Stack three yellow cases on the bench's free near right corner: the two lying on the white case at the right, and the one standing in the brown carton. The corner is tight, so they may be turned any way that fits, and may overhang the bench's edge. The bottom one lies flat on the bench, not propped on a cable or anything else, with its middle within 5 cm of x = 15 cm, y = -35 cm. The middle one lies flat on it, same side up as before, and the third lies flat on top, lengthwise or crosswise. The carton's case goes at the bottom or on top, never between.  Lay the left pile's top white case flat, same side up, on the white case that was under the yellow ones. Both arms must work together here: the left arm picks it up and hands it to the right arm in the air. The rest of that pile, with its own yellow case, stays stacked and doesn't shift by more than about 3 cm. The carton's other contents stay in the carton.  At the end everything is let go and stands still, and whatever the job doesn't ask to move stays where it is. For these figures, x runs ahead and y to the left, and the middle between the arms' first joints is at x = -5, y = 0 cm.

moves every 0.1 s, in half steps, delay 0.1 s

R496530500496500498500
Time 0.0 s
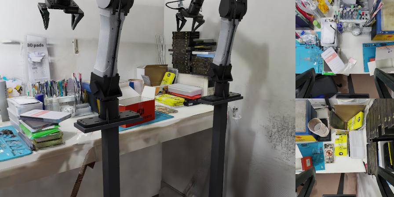C513 R546494611470588537581502559098 L417493512471589537580501561098

R493560500495500496500
R493564500495500496500
R489562497498500497500
R485556502502500499500
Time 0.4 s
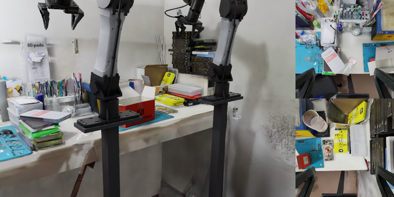C513 R546505611474591532581503559098 L417493512471589537580501561098

R484568501502502499500
R488552503
R485552507502502499500
R484552508503502498500
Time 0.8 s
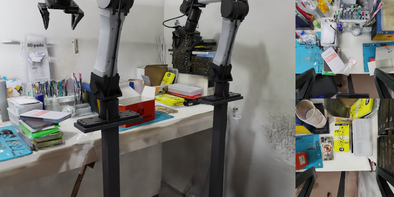C513 R544517610476593529581503558098 L417493512471589537580501561098

R483570503501500497500
R487556501
R487556506501502497500
R484562508501502497500
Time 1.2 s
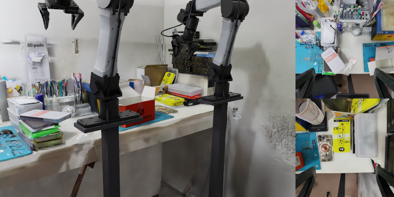C513 R542528610478594527581502559098 L417493512471589537580501561098

R482580504497502495500
R486568504495502496500
R485564507496502498500
R484566508499502498500
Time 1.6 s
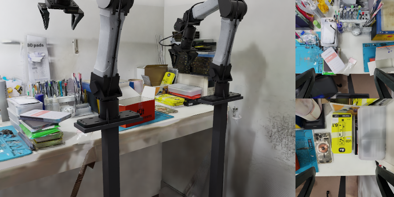C513 R540539610480595524581502558098 L417493512471589537580501561098

R483584503495500496500
R487568501495500496500
R486566504497502495500
R484568505498502497500
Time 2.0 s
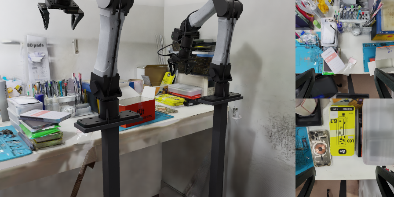C513 R539551610483596521581502558098 L417493512471589537580501561098

R485580502497502495500
R490570499495502496500
R488556503498500497500
R487546506
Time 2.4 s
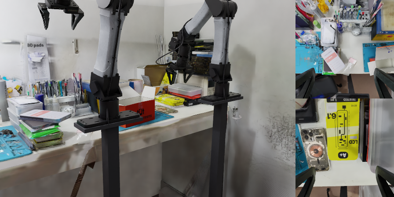C513 R537562610485597518581502558098 L417493512471589537580501561098

R488546500498500497500
R492544495
R495534496
R497528495
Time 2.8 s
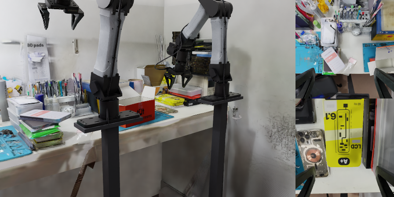C513 R536569611486597518581501558098 L417493512471589537580501561098

R499526494498500497500
R499526491495500496500
R499528491494500494500
R501528490494500494500
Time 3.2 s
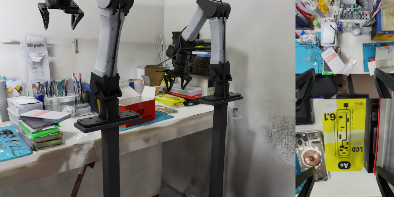C513 R535571611486597518581501558098 L417493512471589537580501561098

R501522490495500496500
R501514490
R503510489
R504510488
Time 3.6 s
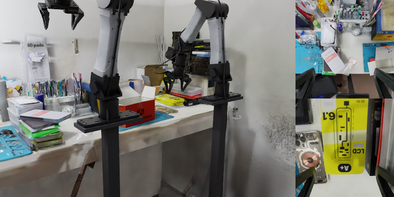C513 R535573612486597518581501558098 L417493512471589537580501561098

R505510485495500496500
R505510485495500496500
R504508488495500496500
R504506491
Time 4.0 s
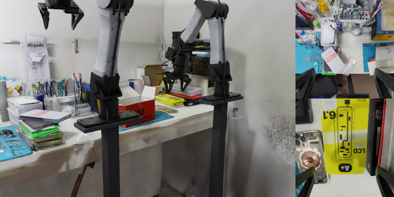C513 R535574611487598517581501558098 L417493512471589537580501561098

R504504495
R502500496
hold
hold
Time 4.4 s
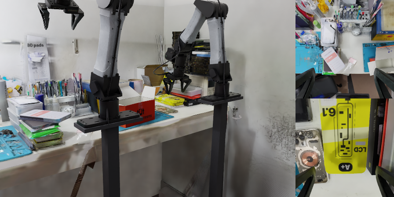C513 R535574610488598516582501558098 L417493512471589537580501561098

hold
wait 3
R498518501503502501500
R499538498503504501500
R501538497
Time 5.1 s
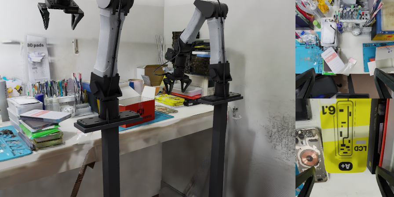C513 R535575609488598515582501558098 L417493512471589537580501561098

R500536500
R495528510
R489528509505502504500
R489530502
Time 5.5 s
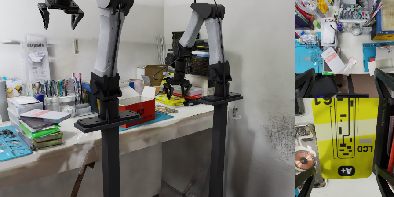C513 R536581608489598515582501557098 L417493512471589537580501561098

R491526501
R492522503
R493518504
R494518501
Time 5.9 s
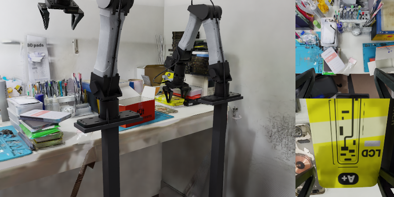C513 R535585608489598515583501556098 L417493512471589537580501561098

R494518501
R494520499
R496516500
R496510500
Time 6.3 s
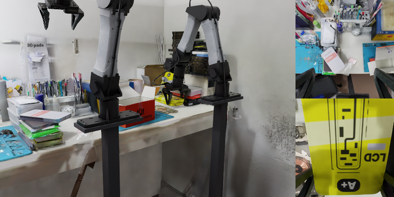C513 R534588608489598516583500556098 L417493512471589537580501561098

R496506500
R497504499
R497504499
R497504499
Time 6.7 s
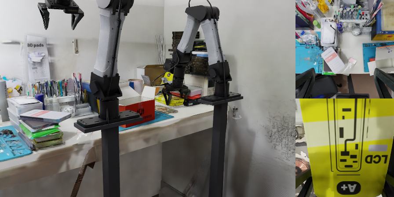C513 R534588608489598516583500556098 L417493512471589537580501561098

R499504498
hold
hold
hold
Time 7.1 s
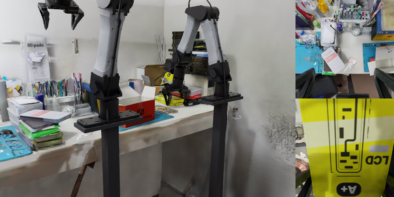C513 R534588608489598517583500556098 L417493512471589537580501561098

hold
R500500500499500498478
R500500500499500498478
R500500500500500500488
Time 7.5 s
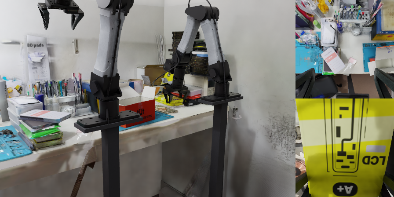C513 R534589608489598517583500556089 L417493512471589537580501561098

R500500500500500500488
R500500500500500500488
R501476494
R504454488
R506416480500506500490
R507384477501512502490
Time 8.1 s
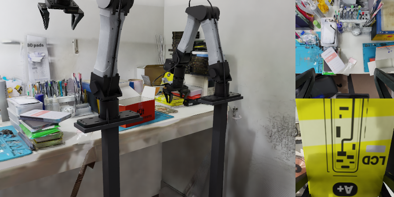C513 R535587606490598515583500556089 L417493512471589537580501561098

R504364476505520504490
R506360475505524504490
R505400485504520502490
R506440494504514500490
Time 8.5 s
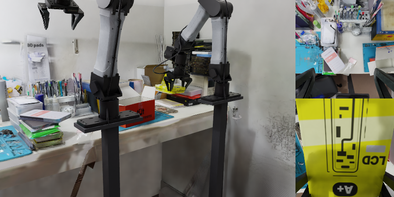C513 R535567601489598516587502549089 L417493512471589537580501561098

R507472503503510498490
R503480508504506500490
R496478517508504502490
R491476520509502504490
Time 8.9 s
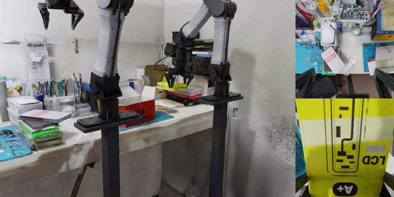C513 R537567599492599513589501546089 L417493512471589537580501561098

R489478521510500505490
R490480518510500505490
R494486513508500505490
R496492509
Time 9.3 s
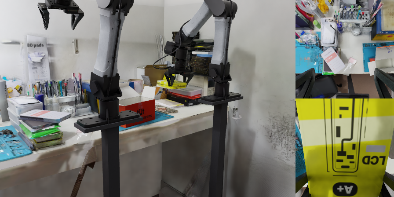C513 R536565600492598516589500546089 L417493512471589537580501561098

R497496507
R496498505
R498498504
hold
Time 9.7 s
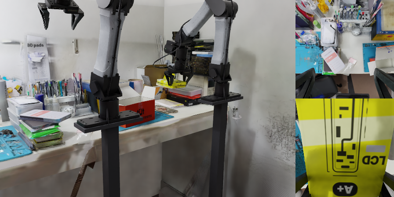C513 R536564601491598517589500546089 L417493512471589537580501561098

hold
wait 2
R502500496500512500490
R505500492500524500490
R512500488499540498490
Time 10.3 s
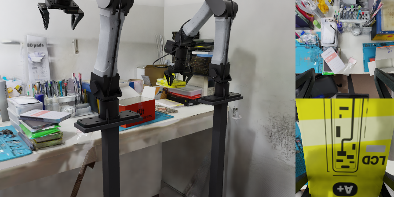C513 R536564601491598518591501542089 L417493512471589537580501561098

R515502482499550498490
R518506475496558498490
R523508472495560496490
R528512469494562494490
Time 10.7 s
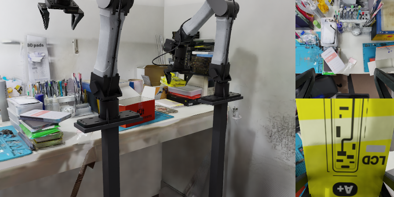C513 R535562601493597521597502523089 L417493512471589537580501561098

R530514469494564494490
R532514468496564493490
R537514468495564491490
R538516467495564491490
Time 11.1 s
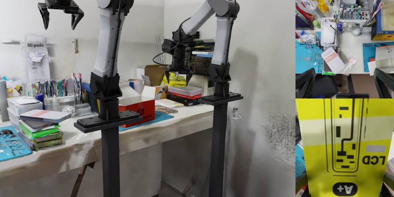C513 R536562599497597522600504495089 L417493512471589537580501561098

R540516466494564490490
R540514466494564490490
R542514465494564490490
R543514467494564487490
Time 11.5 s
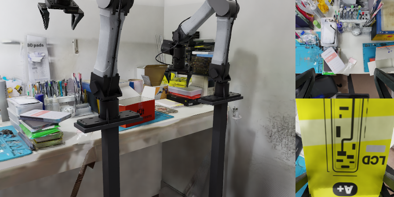C513 R538562597502598521593506463089 L417493512471589537580501561098

R542512465494564487490
R542512465494564487490
R541512468493564485490
R541514468493562485490
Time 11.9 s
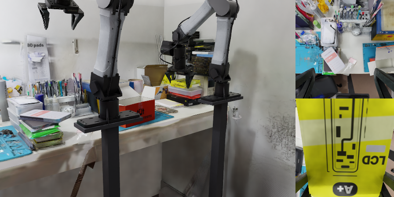C513 R539562594506598518580506440089 L417493512471589537580501561098

R543514467493562485490
R543520467492562484490
R543524464491562482490
R543552464489556483490
